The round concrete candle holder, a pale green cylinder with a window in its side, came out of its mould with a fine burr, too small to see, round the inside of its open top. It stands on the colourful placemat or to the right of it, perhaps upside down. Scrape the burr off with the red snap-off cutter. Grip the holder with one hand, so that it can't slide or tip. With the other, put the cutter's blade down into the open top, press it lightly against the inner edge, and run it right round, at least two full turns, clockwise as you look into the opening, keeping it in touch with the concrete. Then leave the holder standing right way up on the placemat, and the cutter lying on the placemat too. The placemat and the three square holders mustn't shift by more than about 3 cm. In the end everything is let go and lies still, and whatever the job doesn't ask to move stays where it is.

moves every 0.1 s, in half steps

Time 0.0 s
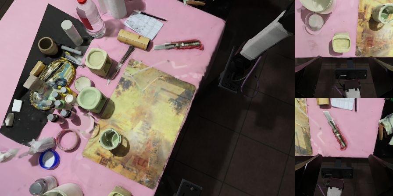C577 R532622370456588519540500592087 L459623209458589520542499591087

R492508502504496502500 L485504518506514506500
R485518507507490503500 L471508534513528513500
R480550502510480501500 L456528562522552521500
R476568496514470501500 L448540583529570529500
R475588485516462500500 L452546595534582538500
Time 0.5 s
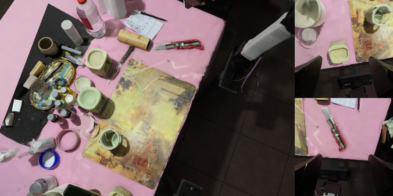C577 R530635369460590515532499595087 L455633216463586535560494580087

R470596485519458500500 L456540597540588546500
R468602486519458500500 L467534595543588556500
R468606489519456500500 L474528593546588561500
R468604489519458500500 L487524587547584565500
R469602491517460501500 L495518585550582570500
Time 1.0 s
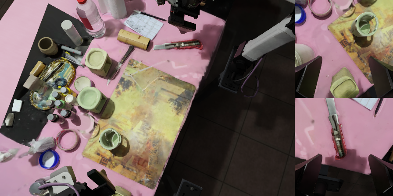C577 R528662363465593507506495600087 L453650229473568568591494542087

R471596494515468502500 L506532579546572568500
R473594502514476503500 L512544574544562565500
R481588504510484501500 L512552563534544548500
R489582505509490499500 L509552553525530534500
R495558503506494499500 L506530545516522523500
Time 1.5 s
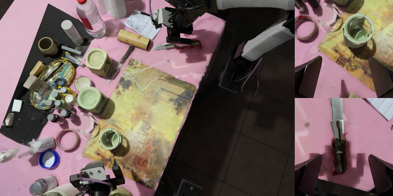C577 R527681360466594505494493600087 L457668238481551584598508518087

R499540503505496497500 L510526536512516512500
R498518504503496498500 L508512525509512506500
R500510504503496498500 L510502520508510505500
R502506503 L509494518509510504500
R505506501 L510496517508510502500
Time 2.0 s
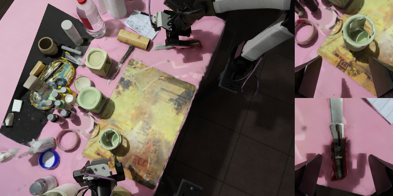C577 R526684361465594506494492599087 L457671239481549585598512516087

R507506500 L514496515507510500500
R507506500 L514498515506510499500
R505504501 L513500513504508500500
R504504500 L510500508504506500500
R504504500 L505500504
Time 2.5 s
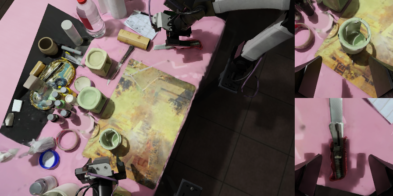C577 R527685361466594506493491599087 L458670241484547587599511512087

R503502498
hold
hold
hold
hold
R505508497498500497478 L500504504499500498500
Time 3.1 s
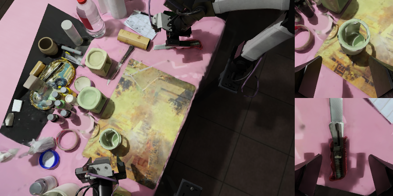C577 R527685361467594506492491599083 L458670242485546588599511511087

R508514498499502494478 L502510511498502497500
R517530494494502487486 L504520526496508493500
R526542493492502484500 L506526536495512489500
R526548493490502480500 L503524543495514489500
R524544493491502482500 L495514545496514493500
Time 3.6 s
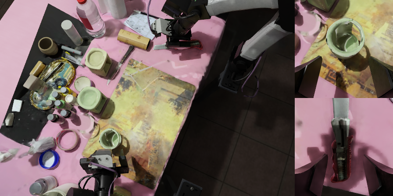C577 R530692359476597502492495600066 L461677247495549587600503504087

R517538494492502484500 L490504546498514497500
R517536494493502485500 L491506547498512497500
R517528497494502487500 L494508544498512497500
R513522499495502491500 L495508545498512497500
R511518498496502493500 L490502537497508499500
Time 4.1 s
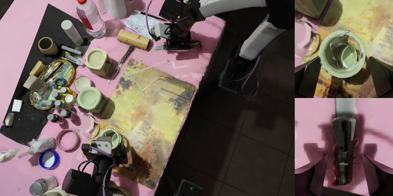C577 R532696359482598500491499600066 L462682255506551586600498494087

R511518498496502493500 L490496530498506501500
R512518497496502493500 L490492518
R511518498496502493500 L488490512
R511518498496502493500 L488490507
R510518497496502493500 L488490507
R511518498496502493500 L488490507
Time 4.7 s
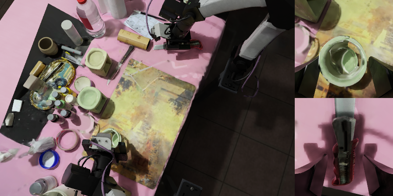C577 R532696359483598500491499600066 L462683258508551586600498492087

R511518498496502493500 L488488507
R511518498496502493500 L491490505
R510518497496502493500 L496496500
R510518497496502493500 L501502497
R511518498496502493500 L502504496
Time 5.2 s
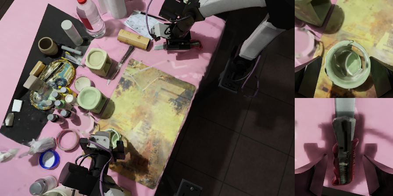C577 R532696359483598499491499600066 L460681259507550586600500492087

R511518498496502493500 L502504496
R511518498496502493500 L502504496
R511518498496502493500 L503504498
R511518498496502493500 L503502498
R511518498496502493500
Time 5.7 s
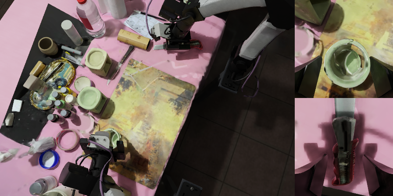C577 R532696359483599499491499600066 L461681258507551586600499492087

R510518497496502493500
R510518497496502493500
R510518497496502493500
R511510498496502493460 L500500500500500500460
R511502498496502493460 L500500500500500500460
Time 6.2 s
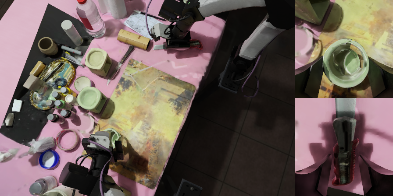C577 R532696358483599499491500600047 L461681258507551586600499492075

R500500500500500500460 L500500500500500500460
R500500500500500500460 L500500500500500500460
R500500500500500500460 L500500500500500500460
R500500500500500500460
hold
R500498500
R502498499 L502500499
R503498498499500498490 L503502498499500498490
R508490498498498497490 L507492496497500495490
R511482495497496495490 L513484494496500493490
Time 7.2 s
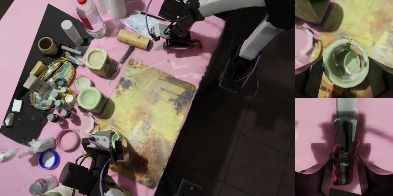C577 R532696358483599499491500600044 L461681258507552585600498492075

R511462495497482495490 L510452497497500495490
R510440497498468497490 L509420499
R499442498498444501490 L525404534504512502490
R489450502500426507490 L541392571512522512490
R490464499498414508490 L565412608518536515490
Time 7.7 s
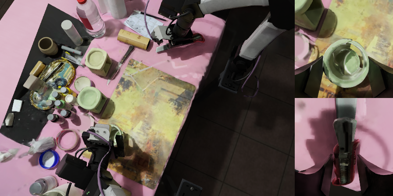C577 R533692359487599496466499594043 L466674264514555582599495486075

R491470494497410507490 L583436621519542512490
R490470492495408508490 L586454623518542510490
R488470491495408508490 L581466626517542508490
R488470491494408509490 L574476630517542508490
R489472490492408507490 L568478634520542509490
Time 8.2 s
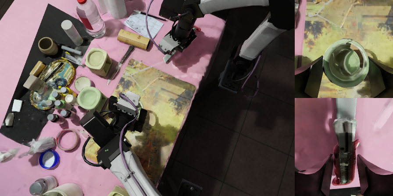C577 R534692360492599490422500563043 L486672287538554575590496457075

R487474489492412507490 L541494602521530511490
R485474490494414509490 L516512570522518510490
R483490492495434508490 L497522534518508506490
R486506492495452508490 L490526522515504505490
R492516491493474504490 L491526512511504503490
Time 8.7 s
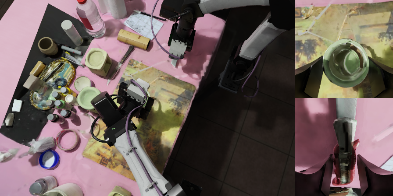C577 R532692360495599487403498525043 L491679296545554571586496449075

R497524488492488502490 L495524510510504501490
R502524487493496500490 L493512511510504501490
R502516487493498500490 L493508511511502503490
R498506489492500502490 L494508509511502503490
R498502489492500502490 L494506509510502501490
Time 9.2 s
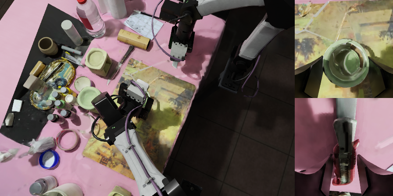C577 R532695360496599487402499522043 L491681296545554571586496449075

R498502489492500502490 L494506509508502502490
R500502488492500502490 L494506506508502502490
R500502488492500502490 L494506506508502502490
R500502488493500500490 L494506506508502502490
R499500491494500501490 L495506503505502501490
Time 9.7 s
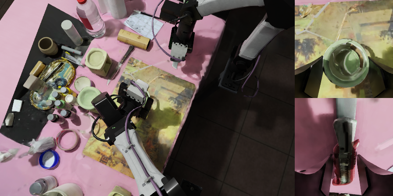C577 R532695359496599485402499521043 L491681297546552572585498448075

R499498494 L497506502
R500498496 L499506498
L501504497
L500504496
L501504495
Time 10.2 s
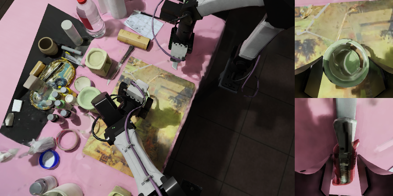C577 R532696358495599483402499521043 L491681298546551573585499447075

L502504496
L502504496
L502504496
L501504497
L501504497
R504498500501502497518 L501504497497500499514
R508498498500502496518 L501504497497500499512
R514488496499504494517 L501504497499500498511
R519476493497504490500 L502496499
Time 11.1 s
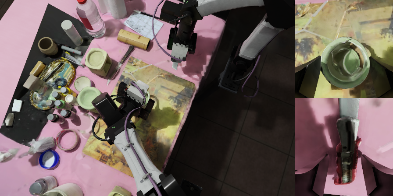C577 R534695358498598482402502521060 L491683297547552572584498447086

R517448497499520491500 L500486504504498500500
R510420501501538495500 L500480507508500498500
R507428500504580495500 L497476511516500495500
R511448498507614496500 L498470515522500494500
R519476489502634492500 L495468515527500491500
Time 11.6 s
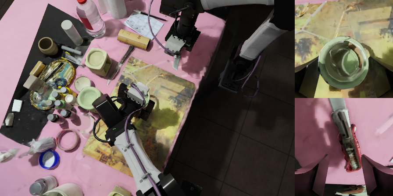C577 R534686357496598483415505553060 L491684297548549573584498446086

R520488483501640490500 L494462518532500487500
R514490480501642490500 L494458518535500488500
R505492478500642493500 L494456518535502488500
R498496478501642495500 L494454518535502488500
R493500476501642495500 L493454519535502488500
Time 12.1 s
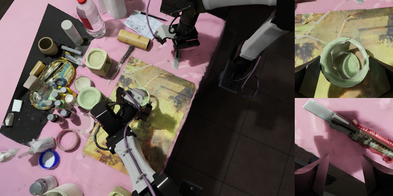C577 R538685352493599485481514597060 L491682297550534580585499447086

R484500477500642496500 L493458516535502488500
R476500480499642498500 L494462513535504488500
R468498482499642498500 L496460512535504488500
R461498486500644500500 L495456510533504489500
R455498492498644501500 L497458507533504489500
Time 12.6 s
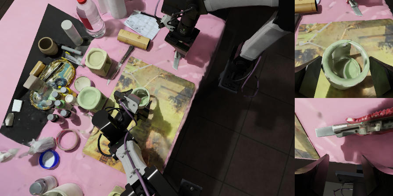C577 R535685346489599487558517580060 L491681298552517584585499447086

R451498497497644502500 L496458505532504490500
R445498503497642502500 L498468501527502491500
R442496509495642503500 L498474501522502494500
R447496516496630505500 L498480501516500495500
R451496520496620505500 L496488500511500498500
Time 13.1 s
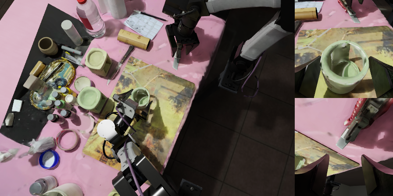C577 R529685343486599490598515514060 L491681298553505584585497447086

R461496521500586507500 L496488500507500500500
R473498521504556507500 L494488501
R482498520507534508500 L494486501
R486496520510522508500 L494486501
R486496520510514508500 L494488501
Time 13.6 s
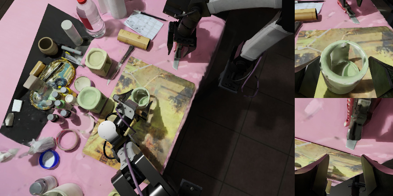C577 R526685344484598492598514486060 L491681298554504584584498446086

R488496519510510508500 L494488501
R489498516509508506500 L494488501
R493500511507504503500 L497492502
R497500507 L498494501
L498496501
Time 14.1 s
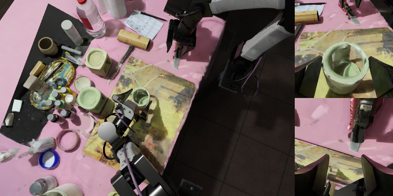C577 R525685346482598496597517483060 L491680298553502585585499447086

hold
hold
hold
R503504501499500498492 L498498501500500500460
R503508501498500497492 L498498501500500500460
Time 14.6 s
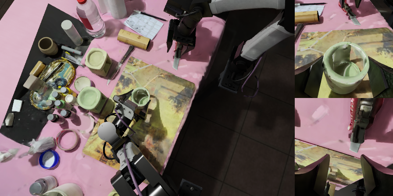C577 R525685346482598496597517483056 L491680298553502585585499447076

R505520504495502491494 L500498500500500500460
R508532505493504488500 L500498500500500500460
R511544503491502482500 L498500501500500500460
R512548497490502480500
R511540495491500485500
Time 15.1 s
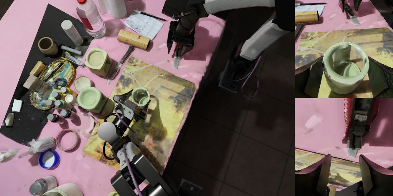C577 R526690347488599494598511481053 L491680298553502585585499447076

R510534497492500486500 L500502500
R510530497493500488500
R512532493492500486500
R512530493492498486500
R512526493493498488500
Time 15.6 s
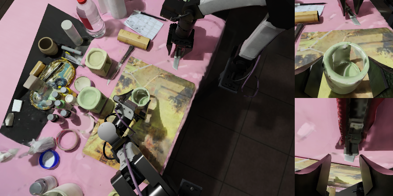C577 R527693346493599492598506480053 L491680298553502585585499447076

R512526493493498488500
R512526493493498488500
R510524494494498490500
R509520492494498490500
R508514493495500491500
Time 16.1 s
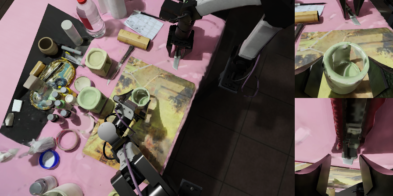C577 R528695346495599491598503480053 L491680298553502585585499447076

R508514493495498491500
R509514495496498493500
R509514495496500493500
R506510494496500493500
R504506495
R502502496
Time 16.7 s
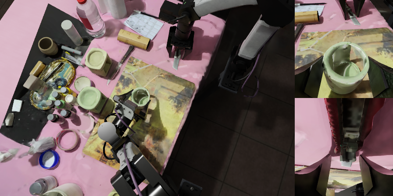C577 R528697346498599489598500480053 L491680298553502585585499447076

hold
hold
R501502497499500498460
R501502497499500498460
R498502501500500500463
R498502501501500502471
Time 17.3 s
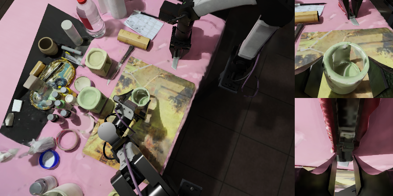C577 R529697345499599489598499480030 L491680298553502585585499447076

R502502499500500500471
R503502498499500498471
R511486495498500497490
R516472492496498493490
R509432492500492500490
R499392494504486507490
R466372490519464540490
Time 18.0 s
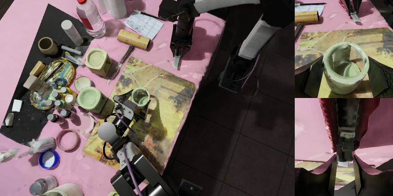C577 R528690345499599489598499482030 L491680298553502585585499447076

R444368480532444565490
R443392464540428574490
R438416460543424579490
R443436460543424579490
R438436460546424584490
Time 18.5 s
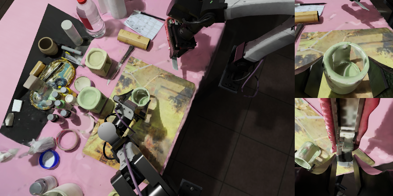C577 R522675336463593499590536525030 L491680298553502585585499447076

R428424459546422591490
R421412454546420596490
R417404452547418600490
R418398447545416601490
R423392442545416606490
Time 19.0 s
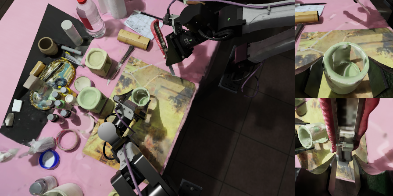C577 R515670327430571492547555568030 L491680298553502585585499447076

R425382438545414609490
R431376432544414611490
R434370430546412615490
R442370428544412616490
R448376426546412615490
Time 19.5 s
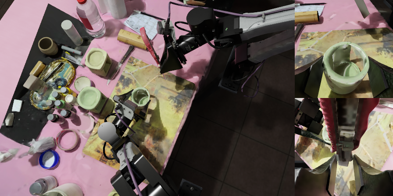C577 R506662317415538464484548586030 L491680298553502585585499447076

R454384428545414613490
R462386430546414615490
R458394427544420611490
R453398426543426610490
R446418423533444592490
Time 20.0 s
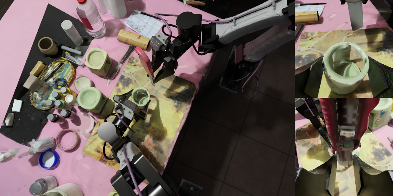C577 R497660305428515432434517574030 L491680298553502585585499447076

R441434421523460577490
R459448436514474557490
R472454454507484542490
R481438476505490539490
R481430488505494539490
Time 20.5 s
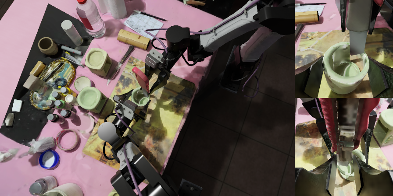C577 R493664296437512424424506564030 L491680298553502585585499447076

R481428493504496537490
R484430493503496536490
R484432493503496536490
R484434493502496534490
R487438494503496531490
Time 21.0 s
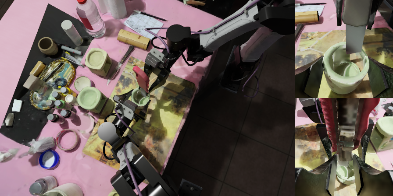C577 R491660295436508423423500564030 L491680298553502585585499447076

R492452495503496524490
R498466497500498516490
R503476498500498512490
R503482498500498507490
R504490500
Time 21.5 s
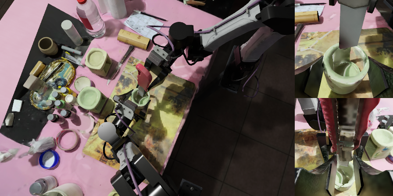C577 R490655295437502423423492563030 L491680298553502585585499447076

R504500500
R503504501
R503506501
R503506501
R503506501
R503506501
R503508501
R501508502
R501508502
R503508501
R501512502500500496490
R499518503500500493490
R495534503500500488490
R491548505500502484490
R491562505500502481490
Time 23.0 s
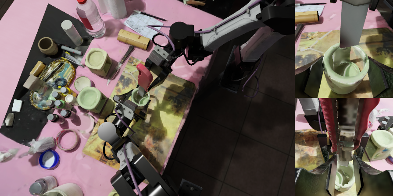C577 R490655295437502422422492563030 L491680298553502585585499447076

R490572503500502477490
R490572503500502477490
R490570503501502478490
R491560505500502481490
R491550505500502484490
